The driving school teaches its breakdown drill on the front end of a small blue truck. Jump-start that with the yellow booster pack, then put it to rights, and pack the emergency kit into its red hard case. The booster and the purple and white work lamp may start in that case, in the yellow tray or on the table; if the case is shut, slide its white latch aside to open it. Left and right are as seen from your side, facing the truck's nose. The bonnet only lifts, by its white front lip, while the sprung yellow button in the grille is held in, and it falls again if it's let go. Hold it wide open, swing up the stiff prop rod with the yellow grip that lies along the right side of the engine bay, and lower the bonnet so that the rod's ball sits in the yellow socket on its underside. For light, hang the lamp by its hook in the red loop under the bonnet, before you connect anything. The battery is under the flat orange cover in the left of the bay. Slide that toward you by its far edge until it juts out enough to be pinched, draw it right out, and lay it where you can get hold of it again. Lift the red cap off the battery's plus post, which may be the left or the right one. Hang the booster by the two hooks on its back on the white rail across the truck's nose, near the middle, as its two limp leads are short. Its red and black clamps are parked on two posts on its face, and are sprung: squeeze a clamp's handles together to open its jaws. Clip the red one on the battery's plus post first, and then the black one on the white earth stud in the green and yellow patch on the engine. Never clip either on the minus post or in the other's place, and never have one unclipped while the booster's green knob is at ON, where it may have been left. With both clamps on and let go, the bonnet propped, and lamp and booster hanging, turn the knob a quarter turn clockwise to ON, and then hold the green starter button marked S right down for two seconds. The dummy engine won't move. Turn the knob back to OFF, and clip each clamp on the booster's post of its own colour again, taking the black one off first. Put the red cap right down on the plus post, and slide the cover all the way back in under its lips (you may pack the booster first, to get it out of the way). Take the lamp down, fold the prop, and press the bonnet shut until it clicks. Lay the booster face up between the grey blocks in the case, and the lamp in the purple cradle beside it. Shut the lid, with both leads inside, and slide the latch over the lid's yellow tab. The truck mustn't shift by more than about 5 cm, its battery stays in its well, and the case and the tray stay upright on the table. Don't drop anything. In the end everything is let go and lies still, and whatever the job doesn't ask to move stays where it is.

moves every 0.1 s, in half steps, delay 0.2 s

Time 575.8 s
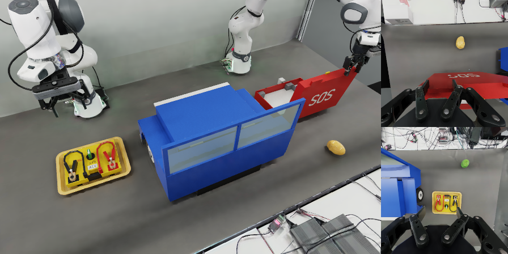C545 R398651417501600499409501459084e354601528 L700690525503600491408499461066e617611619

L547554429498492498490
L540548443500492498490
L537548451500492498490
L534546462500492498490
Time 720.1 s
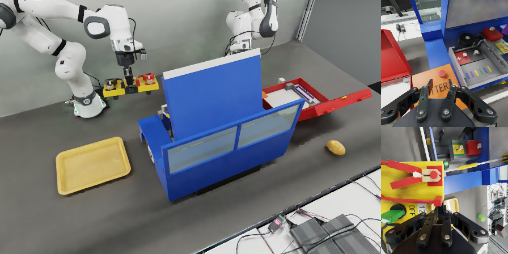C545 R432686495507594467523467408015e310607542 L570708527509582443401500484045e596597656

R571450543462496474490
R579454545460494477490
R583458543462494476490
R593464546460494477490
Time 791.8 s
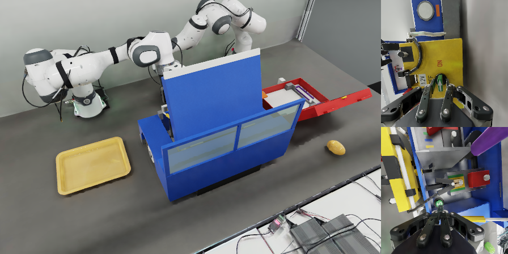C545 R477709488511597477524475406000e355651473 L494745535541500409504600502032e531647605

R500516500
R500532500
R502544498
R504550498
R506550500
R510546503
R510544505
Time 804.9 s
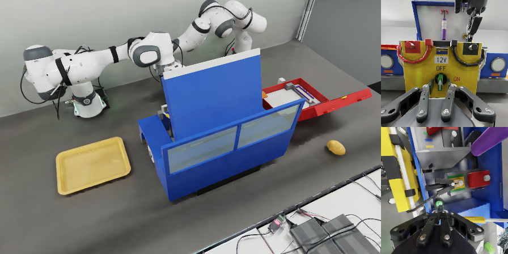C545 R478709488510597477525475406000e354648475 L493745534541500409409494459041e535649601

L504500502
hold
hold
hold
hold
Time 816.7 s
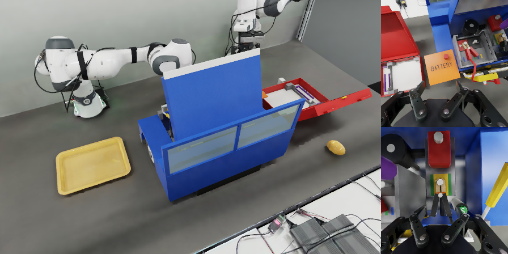C545 R494719492505599489408500461084e372643481 L570689547507595471403499476085e647621655

hold
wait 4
R498500500500498502460
R498500500500498502460
R498500500500498502460
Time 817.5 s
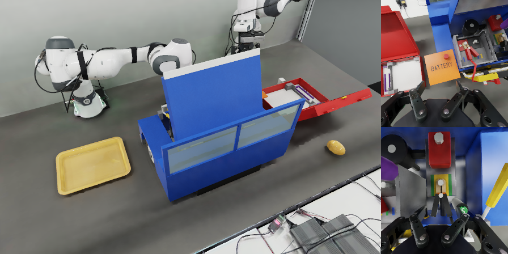C545 R494719492505599489408500461084e372643481 L570690547507595471403499476085e647621655

R498500500500498502460
R498500500500498500460
R500498498500498500460
R500500498500500500469
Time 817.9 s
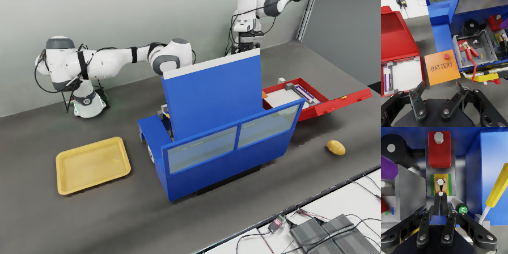C545 R494719492505599489408500461036e372643481 L570689547507595471403500476085e647621655

R500500498500500500469
R498500498500500500469
R498500500
R498500500
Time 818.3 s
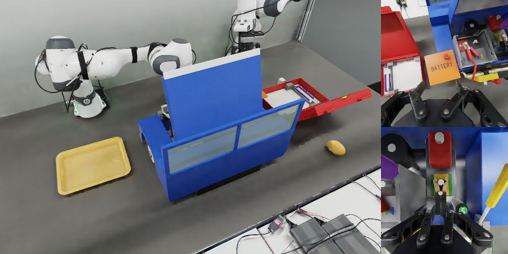C545 R494719492505599489408500460030e372643481 L570689547507595471403500476085e647621655

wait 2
R495498510
R489498521
R488496525
R486496531
R486496527
R487496521
R487496517
R487498513
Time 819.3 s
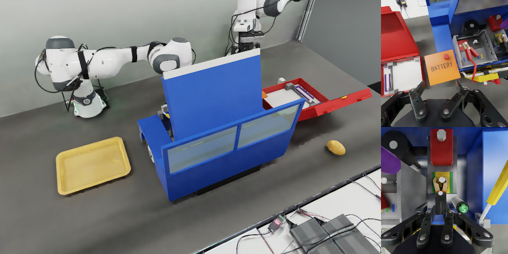C545 R493718494505599489409500459030e372643481 L570689547507595471403500476085e647621655

R487478513
R487460513
R487444513 L478500501502502496500
R489434509 L454502505503504492500
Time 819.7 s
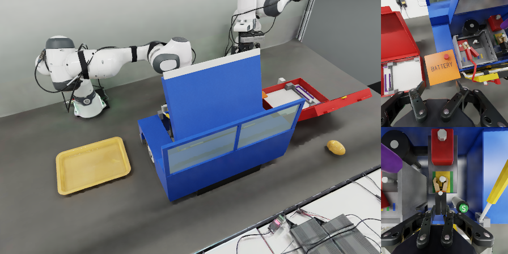C545 R493718494505599489409500459030e372642481 L570689547507595471403500476085e647621654

R491436523492506501490 L429502493507502489500
R494446536484506503490e509438543 L412502480509496487500
R495458550476506506490e522430555 L408504466511492487500
R495472540478506505490 L432504469511490487500
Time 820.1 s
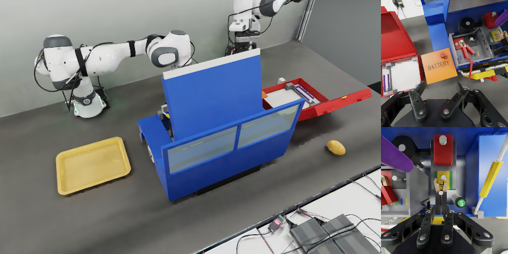C545 R493711497505599490409500459030e372641482 L564689547507596471402501479085e645620650

R491476549472506506490 L441508456511482489500
R489480551468508504490 L448512443512476493500
R488482557464508504490 L445518432512470497500
R491486541468508502490 L456514441508476499500
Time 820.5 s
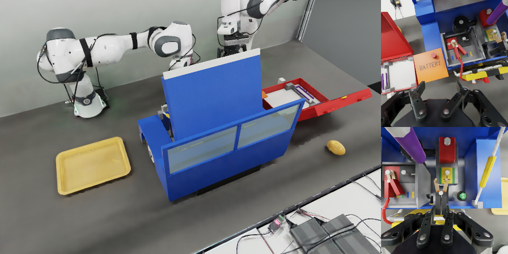C545 R493707505504598482409496459030e375636487 L552690543511596475403505476085e635614639

R491486539464508500490 L460520435506474502500
R492486535462508497490 L461526428506470504500e364450475
R491486541458508495490 L463536420506464506500e352454474
R496486528464506494490e513440571 L475526433504470502500
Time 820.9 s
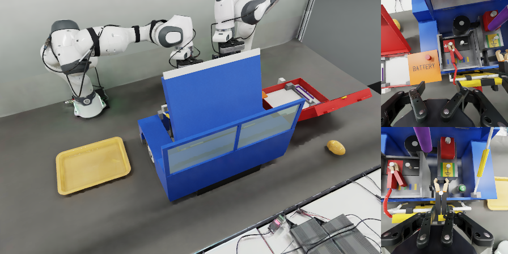C545 R492705515501596471409489461030e380630493 L545693535512597481406505466085e622608631

R494488526461506493490e513440577 L481526429502470500500
R491486521457506491490 L481528427502468502500
R490486523455508489490 L481538421502464506500
R491486513461506491490 L488526439500470506500
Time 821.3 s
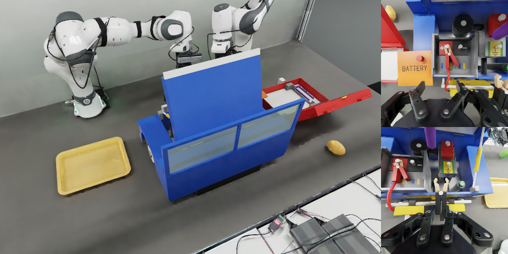C545 R491705524501591459408485464030e384625501 L540700526510599487411503454085e609605624

R490490523455506487490 L488524447503472508500
R488492529449506481490 L491528453505474512500
R482498537442506478490 L492524466505480512500
R479500544438504474490 L491522483507486512500
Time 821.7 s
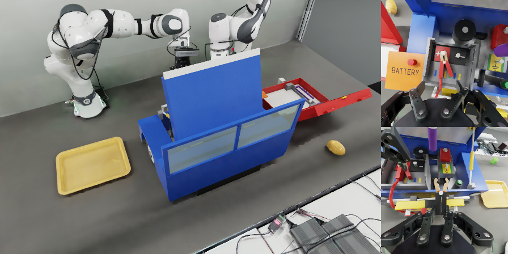C545 R490705530503584446407483468030e387621509 L538705515512599488418502443085e600607617

R479500540438502470490 L492518497507492510500
R480502533440500468490 L494514500507494510500
R480508525442498466490e527480604 L498512502507496508500
R479514519444496466490e533494598 L498512502504496506500
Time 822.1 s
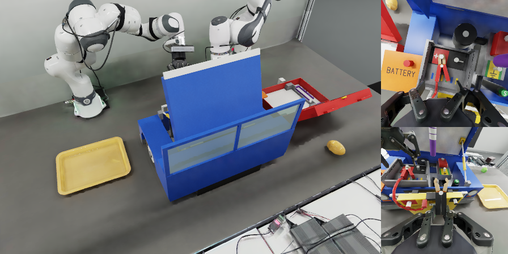C545 R486709540509567427405484473030e394620521 L537706512510599488421501438085e599609614

R477524512444494466490 L498512504504496506500
R472530508445492464490 L496508504504498506500
R470544500450488465490 L496504504
R468562494454486467490 L496500502
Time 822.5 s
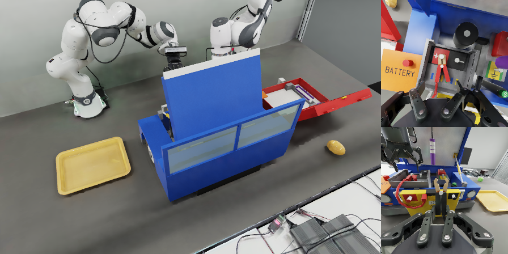C545 R482715546518544412404490475030e402621533 L537707512509599490422501437085e600609613

R477554490468488476490
R477564480473488482490
R478566469475488484490
R478558467477488486490
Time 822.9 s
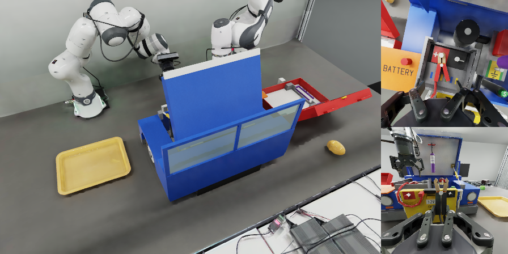C545 R476723547528521406404497470030e409627542 L537708512507599491423500436085e601610612

R475558464481488487490
R478552465483488489490
R482542465485488491490
R484534469487490493490
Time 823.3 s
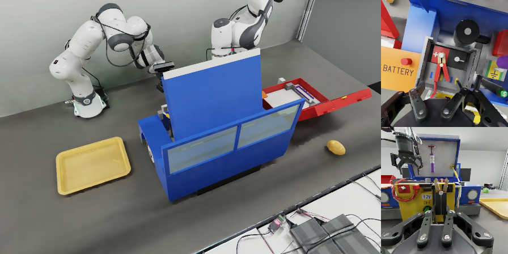C545 R473733542533510406406499466030e415634543 L537708512507599491423500436085e601610612

R486526475489490493490
R489518479491492493490e521548454
R489520479496494494490
R486524477
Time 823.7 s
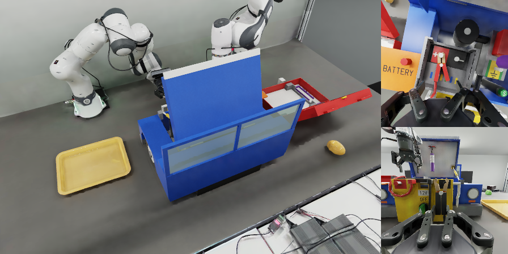C545 R471738539538503407407498462030e418639542 L536708512507599491422500437085e601610612

R487520479500496496490
R487516481498496496490 L504498502
R485514483498494496490 L504500502
R487512487500496496490e507536455 L504500502
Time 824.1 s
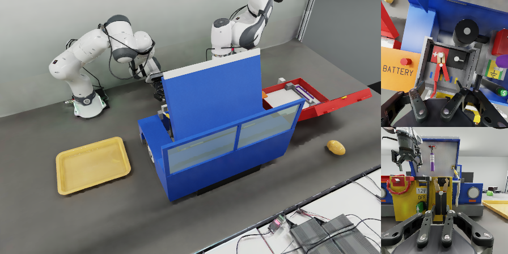C545 R470741537539501408408498461030e420645537 L536708512507599491422500437085e601610612

R489508491e503530460 L504500502
R489506491 L504500502
R491504493
R493500492
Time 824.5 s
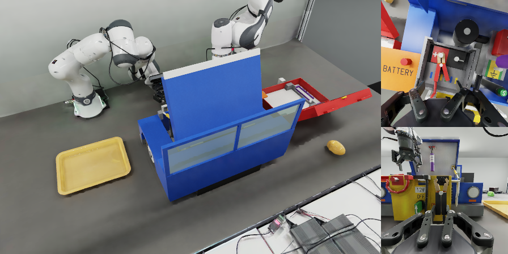C545 R469742536540500408408498460030e421649534 L536707512507599491422500437085e601610612

R494498494
R494498494
R494500496
R496502496
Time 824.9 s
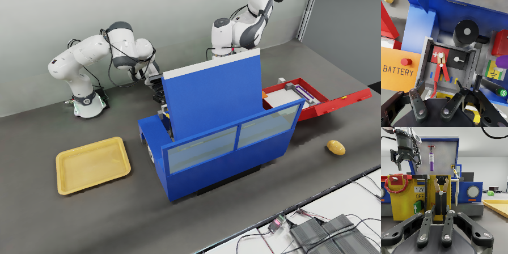C545 R469742535540500408408499460030e421650532 L537707512507599491422500437085e601610612

hold
hold
hold
hold
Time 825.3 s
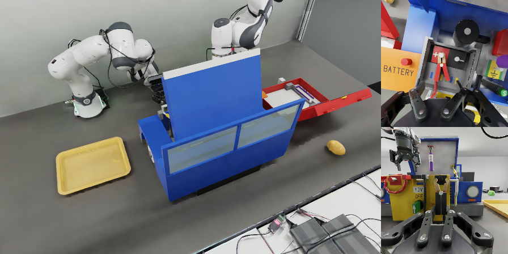C545 R468742534541500409409499459030e421650531 L537708512507599491422500437085e601610612

hold
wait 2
R511500487
R518502475
R526504462e491510458
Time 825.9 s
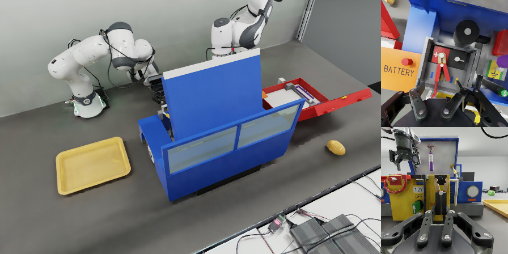C545 R468742534541500409409499459030e421650530 L537707512508599491422500437085e600609613

R529506452500502504490e489512449
R519508461500502506490
R514506465501504508490
R512502475501502508490e489516455
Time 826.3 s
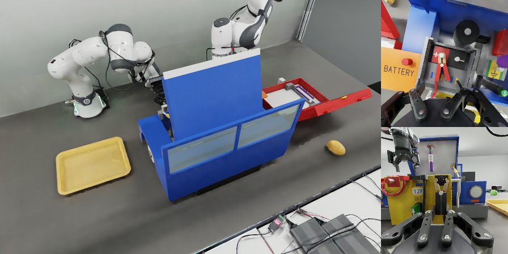C545 R471742530541499409409502459030e420651527 L537707512508599491422500437085e600609613

R511498485501500508490e491520457
R509498487501500508490
R503502488499500508490
R501502492499500508490e494518472
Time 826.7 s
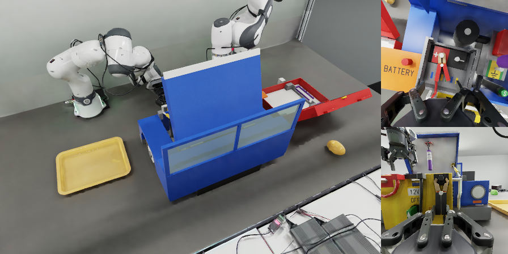C545 R474742526540500408408502460030e419653521 L537707512508599491422500437085e600609613

R502500494499500508490e495514478
R502496494499500508490
R500492494499500508490
R500484494499500508490e488512469
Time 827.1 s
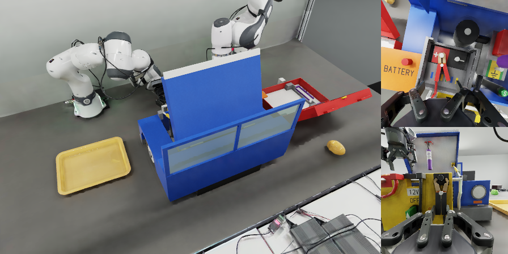C545 R474742525540500408408502460030e418655518 L537707512508599491422500437085e600609613

R502476494496500506490e486512465
R500482494499500508490
R496494494499502508490
R498498494499502508490
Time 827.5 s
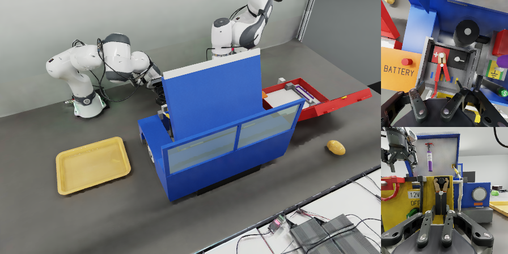C545 R474740525541500409409502459030e417657515 L537707512508599491422500437085e600609613

R500500494498500506490
R500500496499500508490
R500500496499500508490
R502500496498500506490
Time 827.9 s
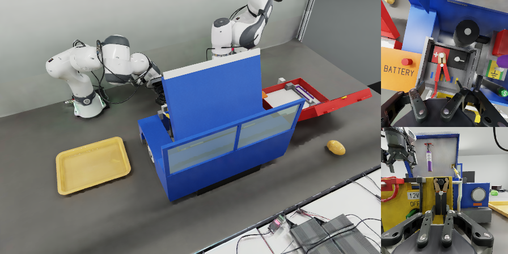C545 R474739525540500408408502460030e417658513 L537707512508599491422500437085e600609613

R502500496
R504500496
R502500496
R504500496
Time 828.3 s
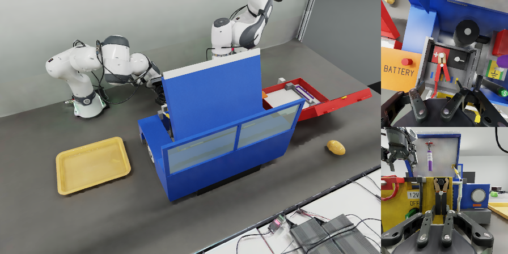C545 R474739525540501408408499460030e416658513 L537707512508599491422500437085e600609613

R504500498
R504500498500500500540
R504500498500500500540
R502500498500500500540
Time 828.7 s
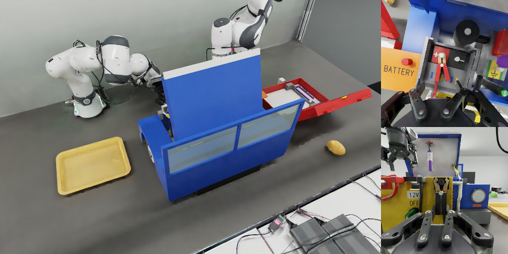C545 R474739525540501408408499460030e416658512 L537707512508599491422500437085e600609613

R502502500500500500540
R502502506500500500529
R501504510500498500518
R501504510500498500506
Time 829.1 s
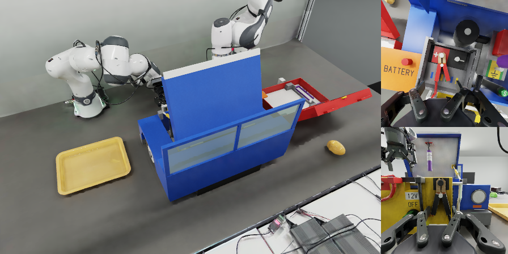C545 R474739523540500408408499460067e416658512 L537707512508599491422500437085e600609613

R501504510
R501502508
R498502504
hold
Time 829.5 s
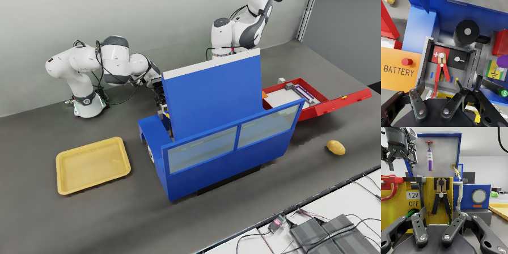C545 R474739524540501408408499460079e416658512 L537707512508599491422500437085e600609613

R498502496
R498502496
R498502496
hold
hold
